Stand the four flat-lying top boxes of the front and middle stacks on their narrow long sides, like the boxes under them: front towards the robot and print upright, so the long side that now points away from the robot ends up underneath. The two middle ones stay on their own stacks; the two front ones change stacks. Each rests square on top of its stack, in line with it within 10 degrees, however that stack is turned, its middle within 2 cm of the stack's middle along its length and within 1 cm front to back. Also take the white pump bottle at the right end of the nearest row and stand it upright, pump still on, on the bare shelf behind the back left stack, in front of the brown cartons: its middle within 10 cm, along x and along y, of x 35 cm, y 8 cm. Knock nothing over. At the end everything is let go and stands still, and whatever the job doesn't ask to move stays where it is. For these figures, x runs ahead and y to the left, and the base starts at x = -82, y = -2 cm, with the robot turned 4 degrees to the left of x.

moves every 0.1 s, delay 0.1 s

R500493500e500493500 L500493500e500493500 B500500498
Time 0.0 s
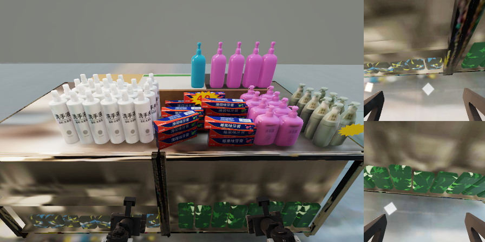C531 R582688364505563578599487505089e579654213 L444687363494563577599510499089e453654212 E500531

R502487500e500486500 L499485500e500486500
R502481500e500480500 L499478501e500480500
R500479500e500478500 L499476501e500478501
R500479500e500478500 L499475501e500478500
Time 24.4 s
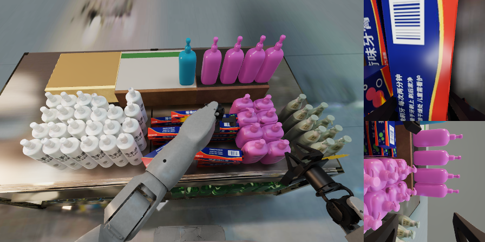C559 R594649310472528592498404528058e645606162 L540691354513596523497524403049e468641254 E500558

R456492524498497494500e495527532 L493449492496499497490
R456491526499498495500 L479450499490497492490
R468491520500499496500e496520528 L481468507493497493490e491495507
R469492519500499496500e494519528 L474476507489496492490
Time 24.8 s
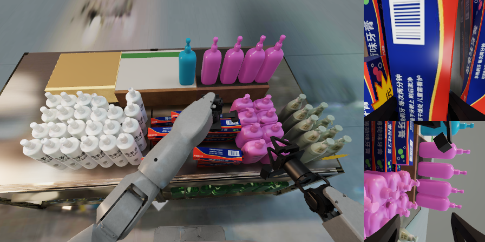C559 R579649317471533590489406531058e644614172 L534676351520597512502512401049e464640255 E500558

R477493515 L486487499492498494490
R474494516500499497500 L484481495487498491490
R480496513499500497500 L487485500492498495490e485493510
R473494516499499497500 L480478500487497491490e478489515
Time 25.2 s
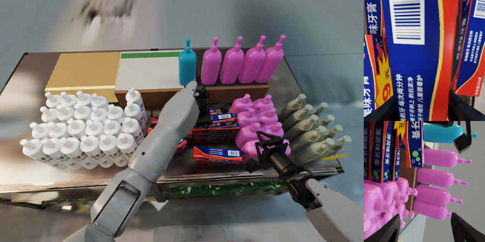C559 R568649321471537588484407533058e641621180 L529671348531595496504494400049e460639257 E500558

R479494514 L482483506493497495490
R473493516500499498500 L480483505491497494490
R479497512499499497500 L489489504496498497490
R472496516499499497500 L492485498492499494490e478489512
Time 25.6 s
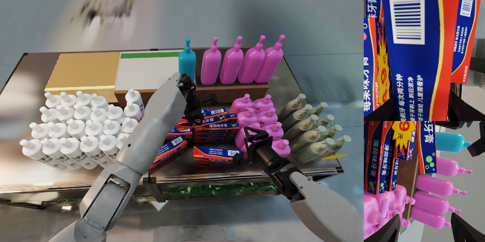C559 R557649325471540587479409535058e636627189 L521667349538591486507482402049e453637261 E500558

R480495514 L493488500495499496490e475487514
R472494517500499498500 L489490505
R479497512499499497500 L490494509502498502490
R471496516499499497500 L500495502e488491508
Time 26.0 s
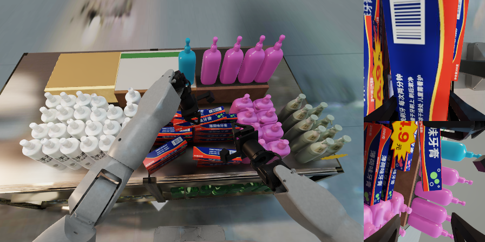C559 R548649329472544585473411537058e631633197 L518666349541590483508478403049e447634263 E500558

R479495513 L505494500e486490509
R476494514499499499500 L499492503
R475497512498499497500 L493492507
R483497510 L497493505
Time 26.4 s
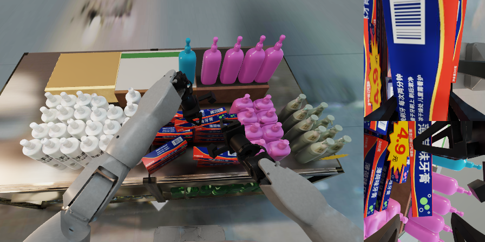C559 R539649334473547584468413538058e625637205 L519666348541590482507478403049e444633265 E500558

R492494506 L500495502e493494505
L502494502e494494505
L500493502
L498493503
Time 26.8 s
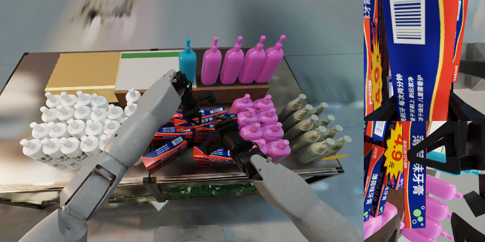C559 R536648335473546584468413538058e622639208 L520666348541589482507478403049e443632266 E500558

L499494503
L500494502
L500494502
L500494502
L500494502
L500493502
L500494502
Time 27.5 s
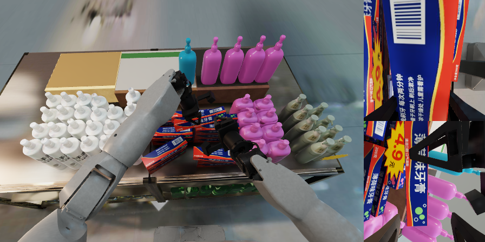C559 R536648335473546584468413538058e622639208 L520666348541590483507478403049e443632266 E500558

L500495501
L500497500
L500497500
L500497500
L500497500
L500497500
L500498500
L500498500
hold
R500498501
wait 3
R499498500
hold
R498504507499500500506
R496510515499501500506
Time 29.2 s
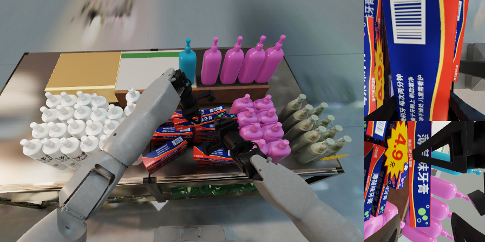C559 R537649335473547584468413538060e621640209 L520665349541589483507478403048e442631266 E500558

R494516525498501500500
R490517529 Le489491506
R489515528 Le486490508
R490511525 L496498503
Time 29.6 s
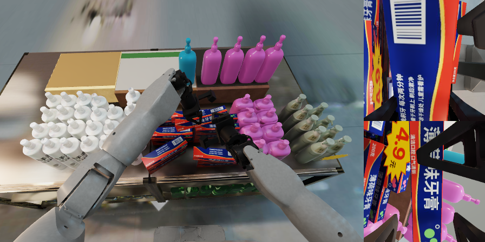C559 R536657346475548584468414540063e616642215 L521665347542589481506477403048e441630267 E500558

R490508520 L495498505
R491505516 L499499502
R493502508499500501460 Le494494504
R495499502499499501460 Le494494504
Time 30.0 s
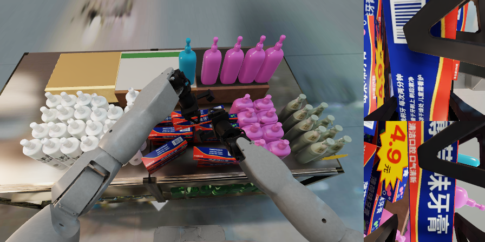C559 R534660353476548584468414540049e612643219 L520664349542589483508478403048e438629268 E500558

R496498499500499500466 L499498501
R497498499500499500482 L497499502
R496498499500499500484 L497499502
R496498499500499500484 L497499501
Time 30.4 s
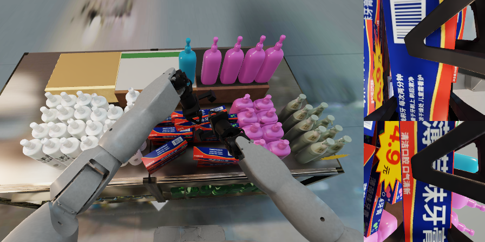C559 R534660353475548584469414540031e612643220 L520665348542589482507477403048e438628269 E500558

R497498499500500500484 L498499501
R497498499 L498499502500499500524
R497499499 L498499501500500500524
R497498499 L498499501500500500519
R496495500 L499502499
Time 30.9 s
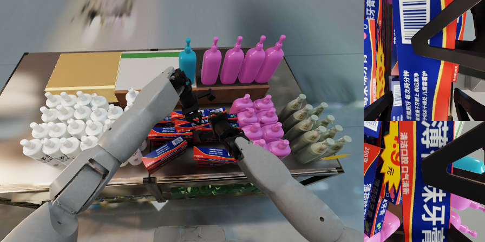C559 R533662352475551583468415542030e612643220 L520663349542589483508478403070e437628269 E500558

R497493501 L499503499
R497492502 L499503498
R497493502 L499503498
R497493502 L494492500
R498492502 L489481503
R507493506499501504490 L471481504505500503493
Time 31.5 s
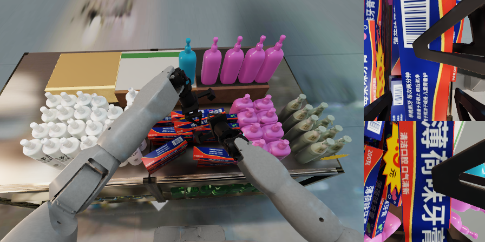C559 R533663351475551583468415542030e612643220 L520662349542589482507477403070e436627269 E500558

R516495511496502506490 L457488505510499505493e456486495
R530496518494504509490 L448511499513499506500e450492480
R537498522492505511490 L442530494514499508500
R541498523491506512490 L444539488513500508500
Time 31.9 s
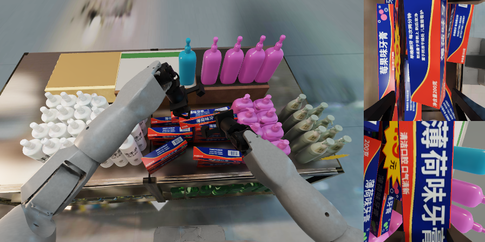C559 R541663356473555579478417551030e612643221 L505657352538592497509493401063e423624266 E500558

R541499523491506511490 L450542484512501507500
R532503520489504509490 L452539485513501507500
R525507517486503508490e504493521 L451536486514501507500
R512507511488501504490 L459538489511501506500
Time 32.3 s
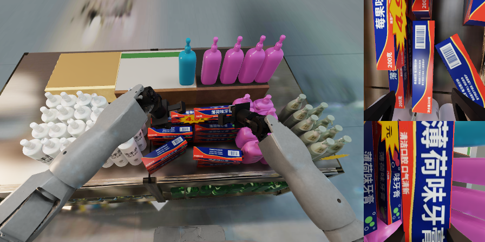C559 R558669364471567568495428569030e614642225 L484672348529594520507518402063e409627249 E500558

R504504508492500501490 L467541491508500505500
R498498505497500500490 L486534495503500503500
R496495503 L500526497
R495494502 L504513500
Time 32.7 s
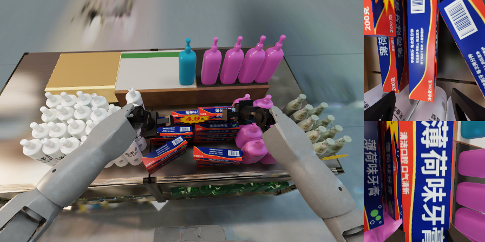C559 R561671366472572563496433575030e614641230 L475684347524594525507524403063e404628241 E500558

R495494502 L503504500
R496493502
R498493502 L500502499
R499494502 L500501499
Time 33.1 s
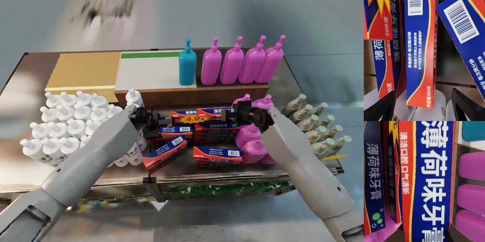C559 R559671365471572563495433574030e614641230 L476685347524594526507525403063e406629241 E500558

R499496501
R499496502
R499496502
R500496501
R500496501
R500497501
R500497501
R500497501
R500497501
R500497501
R500497501
R499498500
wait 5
R501502495494500500490 L502506502
R501506489489500500490 L504513504
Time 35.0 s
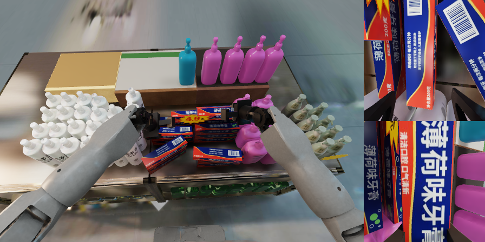C559 R559671365471573561496435576030e614640231 L476686347524594526506525403063e407629241 E500558

R502508484483500500490 L505521506
R504511481479500499490 L510523506
R505514484477500499490 L509520506
R506515489477501499490 L507516506
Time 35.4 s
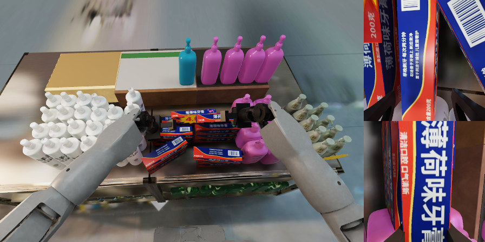C559 R559676357471587541495456590030e614639235 L477695349524594526506525403063e410631242 E500558

R505519499477501499490 L504510508
R502523508477501499490 L503507509
R499522513481501500490 L502504510
R498520512484500500490 L501503509
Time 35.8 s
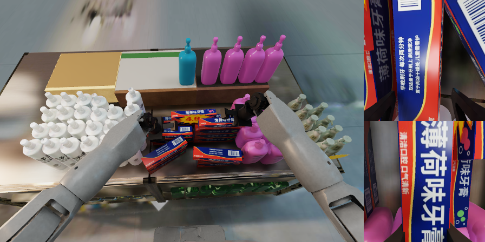C559 R562685357474596512496487599030e610637246 L479700351524594525506525403063e414633243 E500558

R497515505490499500490e493490523 L500505505
R499509502496500500490e501493511 L500507501
R501504500 L501509499
R506506499 L502510498
